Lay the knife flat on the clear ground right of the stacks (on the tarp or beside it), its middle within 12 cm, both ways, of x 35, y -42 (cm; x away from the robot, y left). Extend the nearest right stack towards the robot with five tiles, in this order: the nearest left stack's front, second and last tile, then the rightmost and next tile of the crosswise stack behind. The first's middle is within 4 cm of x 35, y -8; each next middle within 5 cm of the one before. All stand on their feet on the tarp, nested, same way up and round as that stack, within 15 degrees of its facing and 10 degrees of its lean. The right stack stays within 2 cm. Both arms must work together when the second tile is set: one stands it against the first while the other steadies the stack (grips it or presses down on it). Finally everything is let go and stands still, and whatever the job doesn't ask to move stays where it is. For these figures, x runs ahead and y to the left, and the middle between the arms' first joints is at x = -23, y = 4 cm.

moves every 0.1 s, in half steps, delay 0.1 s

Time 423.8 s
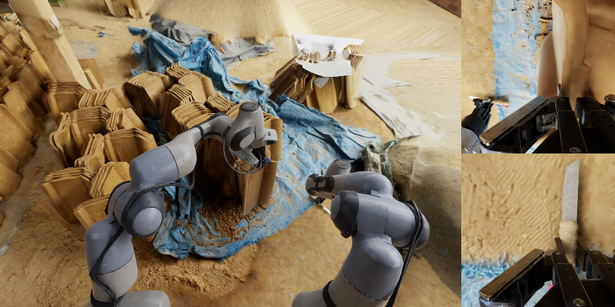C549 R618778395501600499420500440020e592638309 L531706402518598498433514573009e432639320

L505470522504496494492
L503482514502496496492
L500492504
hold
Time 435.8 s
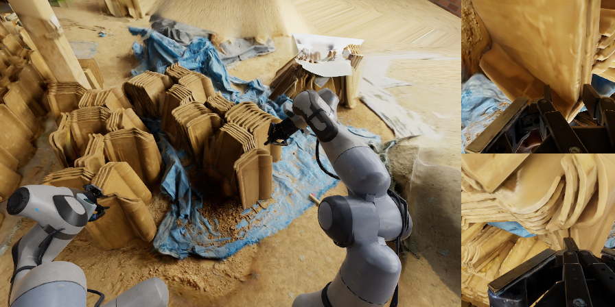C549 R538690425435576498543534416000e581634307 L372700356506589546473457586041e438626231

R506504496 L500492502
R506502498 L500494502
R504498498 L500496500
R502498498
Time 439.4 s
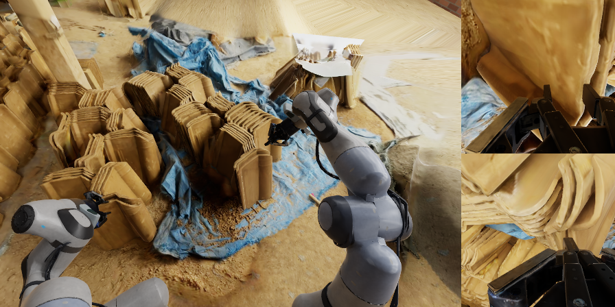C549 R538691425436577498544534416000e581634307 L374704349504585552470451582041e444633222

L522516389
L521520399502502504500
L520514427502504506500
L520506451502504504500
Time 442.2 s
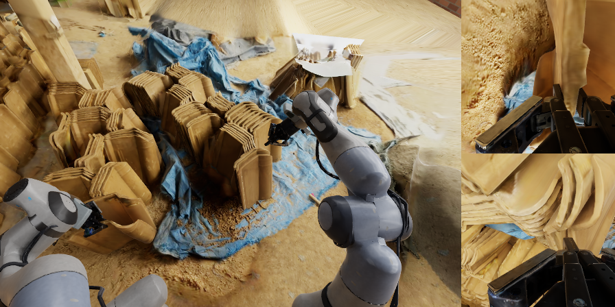C549 R538691425436577498544534417000e581634307 L375707336516598515467491594019e442624236

L500502504502500498482
L500502502502500498482
L500502502502500500482
L500500500502500500492
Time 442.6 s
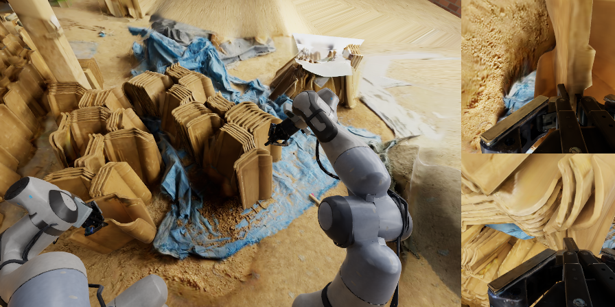C549 R538691425436577498544534417000e581634307 L375707337516598514467491594009e441624237

L500500500502500500492
L500500500502500500492
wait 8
L502492500
L502484498500500498492
L504460494498500498492
L505434490496500498492
L507400480490500497492
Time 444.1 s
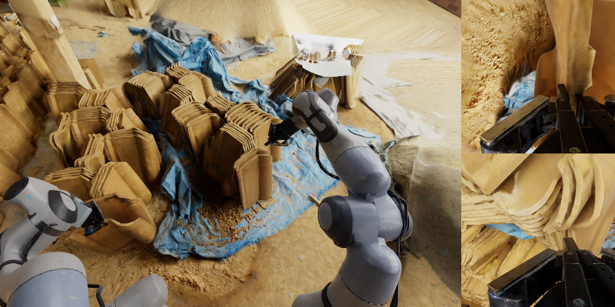C549 R538691425436577498544534417000e581634307 L375707337516598515467491594009e441624237

L509366472486500495492
L512326463480496497492
L514300459474494499492
L555322475476492501492
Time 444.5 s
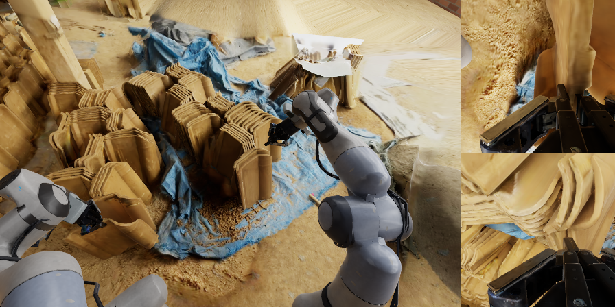C549 R538691425436577498544534417000e581634307 L379695332522597506468502595009e441624236

L600354493478488501492e507506488
L639402515482488503492e515514477
L668432527486488503492
L686446531492486500492
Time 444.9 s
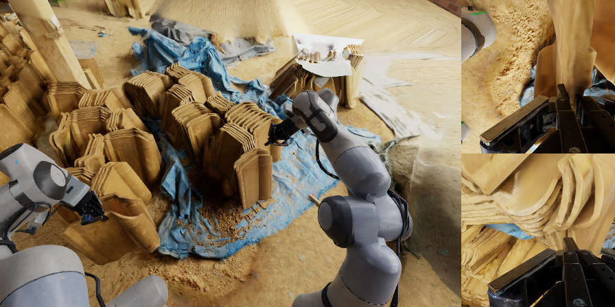C549 R538691425436577498544534417000e581634307 L394683333522597496463512592009e442625236

L688450526494486500492
L683452519494486500492
L679456513492484500492e519518473
L675458513492484500492e511512479
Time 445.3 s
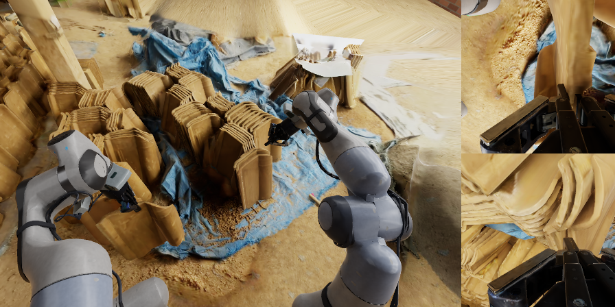C549 R538691425436577498544534417000e581634307 L421682340524597493458517589009e444626234

L675460515492484500492
L675464521496486500492
L674466527498486500492
R496508500 L672470533500488500492
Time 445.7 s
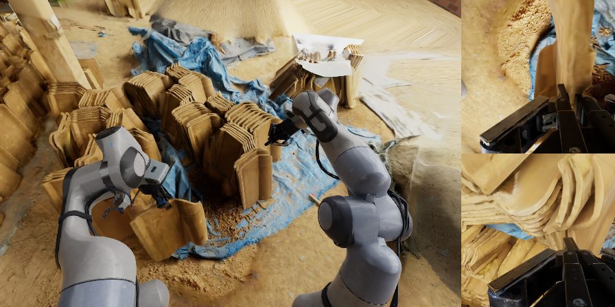C549 R538691425436577498544534416000e581634307 L448684343524597490452520585009e445627232

R492514500 L672474535498488498492
R482528501 L672476537498488498492e492482538
R472540501 L674476541496488496492e485474553
R470542504 L677476547496490494492
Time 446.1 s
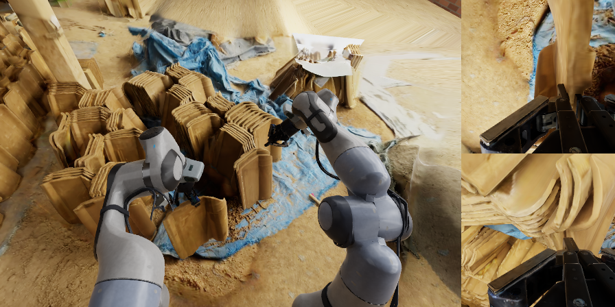C549 R538692424436577497544533416000e581634307 L469688347522597492447519583009e447627234

R470540508504498500500 L681474551493490490492
R476532509 L678476565493492490492
R483524511 L674474577493494490492
R487522513 L667474594493496490492
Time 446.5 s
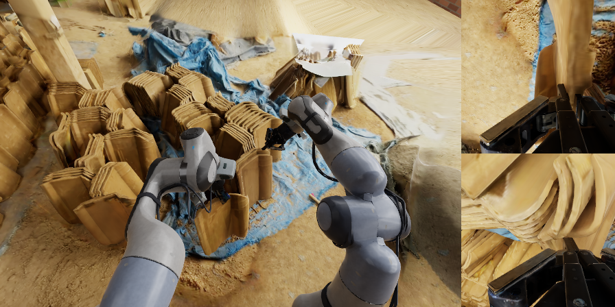C549 R535697423437577496545532417000e580634307 L494693353521597493444518581009e446624243

R489522513 L658472608493496490492
R489522513 L644470613494498492492
R489518513 L609454595493498488492
R489518515 L603440587493500482492
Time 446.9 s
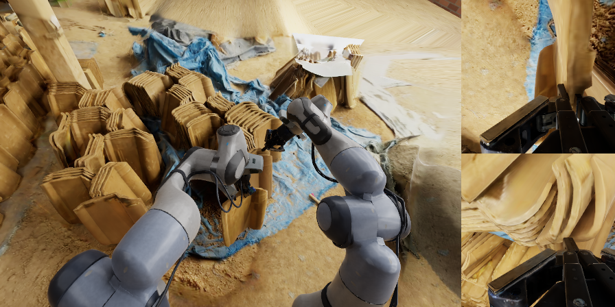C549 R535698423437577496545532417000e580634307 L514701364517598494441515580009e442620265

R489518515 L588432576491498476492e386528702
R489522515 L603444587491498478492e423560710
R489528515 L619460596491498482492
R489532515 L608474609495498488492
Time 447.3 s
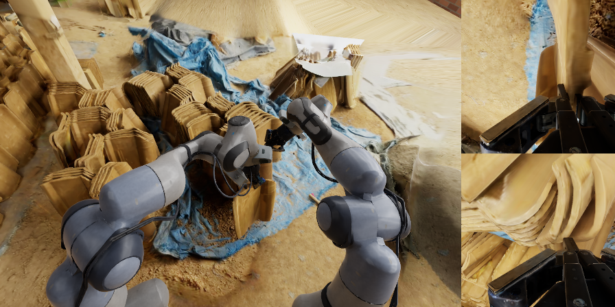C549 R535698423437577496545532417000e580634307 L525701374521598493442518580009e428623293

R489536515 L590478616495496490492
R487540515 L550472612496496492492
R487544515 L516462609498496494492
R487548515 L495454594500496496492
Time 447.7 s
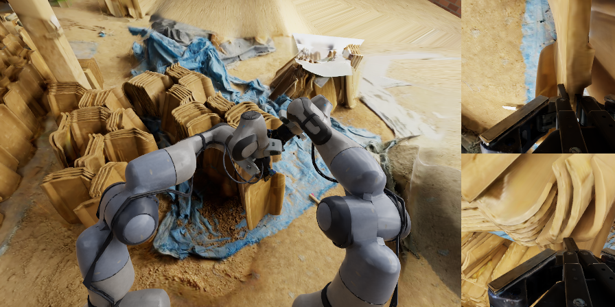C549 R535698423437577496545533417000e580634307 L537707390524596489443523579009e430636316

R487552515 L492460583504496496492
R487552515 L495460564506498498492
R487552515 L497462556510498499492
R487552515 L498460546510498499492
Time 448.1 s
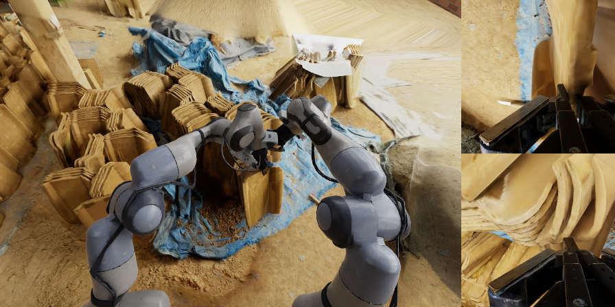C549 R535698423437577496546533417000e580634307 L536708396526596486443527578009e432641322

R487552515 L498460540512498499492
R487552513 L498460538512498499492
R487552513 L498460538512498499492
R487552513 L498460538512498499492
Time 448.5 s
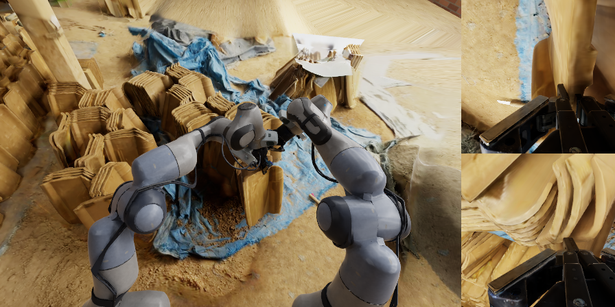C549 R535698423437577496546533417000e580634307 L536708397525596486443527578009e432642323

R487552513 L496460538512498499492
R487552515 L496462534510498499492
R487552515 L495464526506496498492
R487552515 L501468512
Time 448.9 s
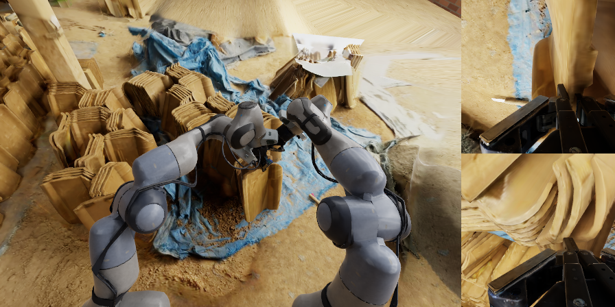C549 R535698423437577496546533417000e580634307 L535706400525596490443523579009e433643323

R487552515 L502472502
R487552515 L509474490
R487552513 L515474483
R487552515 L515476481
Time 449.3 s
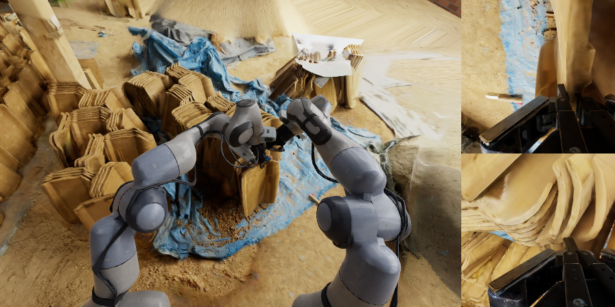C549 R535698423437577496546533417000e580634307 L534706404524597492442521579009e433643323

R487552513 L511478481
R487552513 L505484484
R487552513 L499492488
R487552513 L496498492
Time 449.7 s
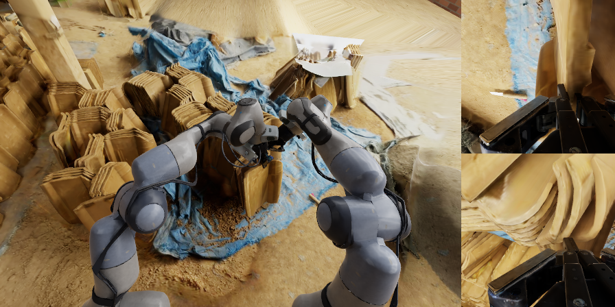C549 R535698423437577496546533417000e580634307 L536703402526596492442522579009e433643323

R487552513 L494500496
R487552513 L494500498
R487552513 L494500500
R487552513 L496500500
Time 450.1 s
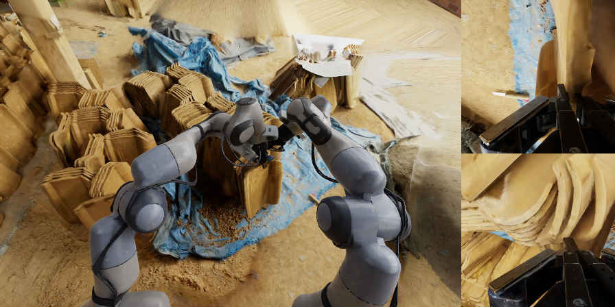C549 R535698423437577496546533417000e580634307 L536703401526596490442524578009e433643323

R487552513
R487552513
R487552513
R487552513
R487552513
R487552513 L500500500502502500492
R487552513 L500498504504502498492
R487552513 L500496506506502494492
R487552513 L501494510508502492492
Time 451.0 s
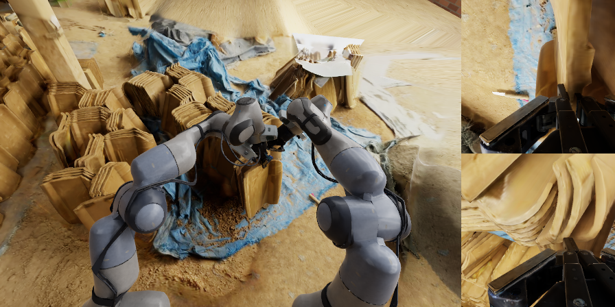C549 R535698423437577496546533417000e580634307 L536702402527596490442524578009e432643323

R487552513 L499494514507502490492
R487552513 L497496514507502490492
R487552513 L497498514507502490492
R487552513 L493504518508502492492
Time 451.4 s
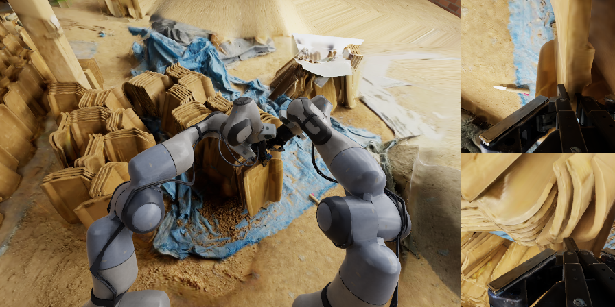C549 R535698423437577496546533417000e580634307 L536701403531595492443525578009e431642323

R487552513 L491508522508502494492
R487552513 L487514525506502496492
R487552513 L487518529506502496492
R487552513 L491520526
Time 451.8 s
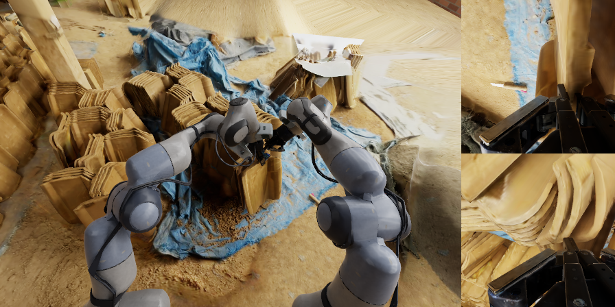C549 R535698423437577496546533417000e580634307 L533703406532594494443525579009e429642323

R487552513 L495524524
R487552513 L501524518
R487552513 L507526514
R487552513 L509526512
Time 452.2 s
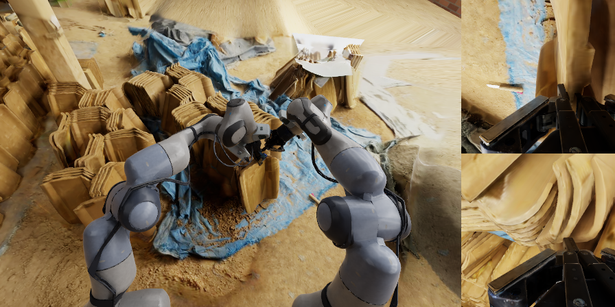C549 R535698423437577496546533417000e580634307 L532705407532594494443524579009e428642323

R487552513 L511524511
R487552513 L509522514
R487552513 L509522514
R487552513 L507522516
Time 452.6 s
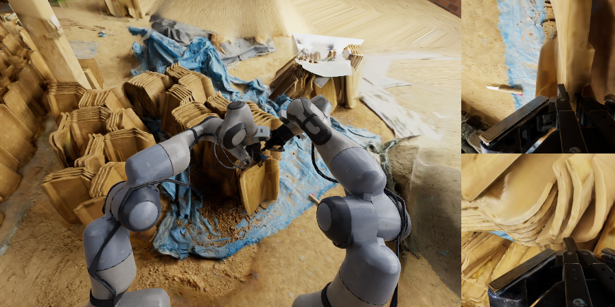C549 R535698423437577496546533417000e580634307 L532707407532595494443524579009e428642323

R487552513 L507522516
R487552513 L507522516
R487552513 L509522514
R487552513 L509526514
